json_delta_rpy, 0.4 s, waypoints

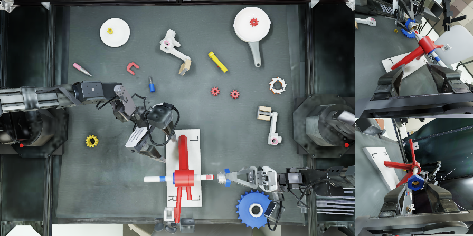R -142 -136 139, -2 100 -1, 17 2 98, 43. L -69 31 126, -66 -60 -45, -74 45 50, 61. Camera -21 -3 832, 6 1 -100, 0 -100 -1

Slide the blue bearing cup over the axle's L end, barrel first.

{"right": {"position": {"x": -0.1, "y": 7.5, "z": 1.4}, "rotation": {"roll": 0.1, "pitch": 0.0, "yaw": 0.3}, "grip": 0.00}, "left": {"position": {"x": 0.5, "y": 0.4, "z": 0.0}, "rotation": {"roll": -0.1, "pitch": 0.3, "yaw": -0.1}, "grip": 1.00}}
